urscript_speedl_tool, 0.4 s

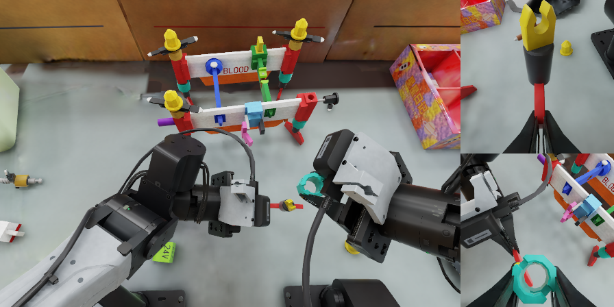R 113 294 90, -56 69 46, 49 -17 85, 30. L 55 418 95, 88 47 6, -3 19 -98, 7. Camera 553, 0 90 43, 100 0 0

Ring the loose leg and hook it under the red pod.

speedl(in_tool([0.012, -0.023, -0.006, 0.05, 0.08, -0.17]), a=5) # right
rq_move(255) # right
speedl(in_tool([0.000, 0.000, 0.000, 0.00, 0.00, 0.00]), a=5) # left
rq_move(255) # left
